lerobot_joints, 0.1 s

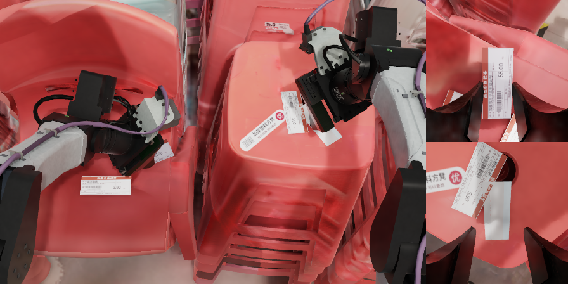R joints -5 124 107 -50 -15 -34, 488 -267 119, 40 22 -89, 53 -85 3, 62. L joints -14 126 81 -14 33 43, 455 62 25, 29 -63 -72, -92 -40 -1, 36. Camera 2 -1 928, 47 -6 -88, -3 -100 6
{"right_j1.pos": -4.7, "right_j2.pos": 124.1, "right_j3.pos": 107.2, "right_j4.pos": -50.0, "right_j5.pos": -14.5, "right_j6.pos": -34.3, "right_grip.pos": 71, "left_j1.pos": -14.1, "left_j2.pos": 125.8, "left_j3.pos": 80.9, "left_j4.pos": -13.9, "left_j5.pos": 33.0, "left_j6.pos": 43.2, "left_grip.pos": 42}

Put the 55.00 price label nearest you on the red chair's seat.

{"right_j1.pos": -4.7, "right_j2.pos": 124.1, "right_j3.pos": 107.2, "right_j4.pos": -50.0, "right_j5.pos": -14.5, "right_j6.pos": -34.3, "right_grip.pos": 71, "left_j1.pos": -13.1, "left_j2.pos": 112.5, "left_j3.pos": 75.6, "left_j4.pos": -21.9, "left_j5.pos": 35.2, "left_j6.pos": 49.9, "left_grip.pos": 34}
